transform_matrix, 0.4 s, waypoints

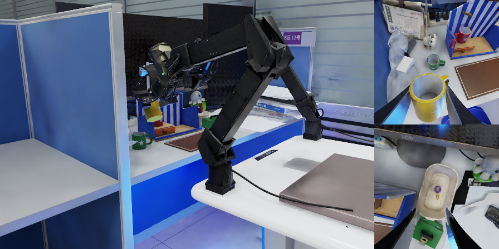R 518 -197 174, 46 7 -89, 14 -99 -1, 43. L 306 261 174, 74 -21 -64, -28 -96 0, 52. Camera -442 910 365, 65 -71 -25, -74 -68 0
right matrix: 0.878 0.139 0.458 0.518 0.119 -0.990 0.073 -0.197 0.464 -0.009 -0.886 0.174; gripper: 0.043
left matrix: 0.615 -0.276 0.738 0.306 -0.176 -0.961 -0.213 0.261 0.768 0.001 -0.640 0.174; gripper: 0.052

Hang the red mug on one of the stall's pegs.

right matrix: 0.771 0.263 0.580 0.486 0.175 -0.963 0.204 -0.149 0.612 -0.056 -0.789 0.228; gripper: 0.044
left matrix: 0.615 -0.276 0.738 0.306 -0.177 -0.961 -0.211 0.261 0.768 0.000 -0.640 0.175; gripper: 0.039
